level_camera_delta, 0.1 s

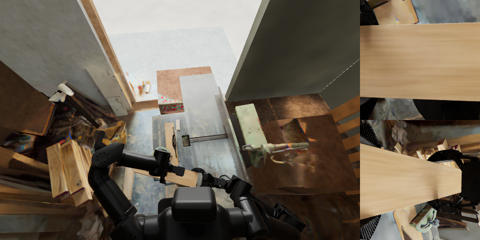R 52 1106 170, -82 53 21, 24 0 97, 98. L -106 1116 210, 0 100 -1, -25 -1 -97, 98. Camera 1181, -1 87 49, 100 1 0

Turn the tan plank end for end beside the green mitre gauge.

R495484483500512500459 L500485501501512500459
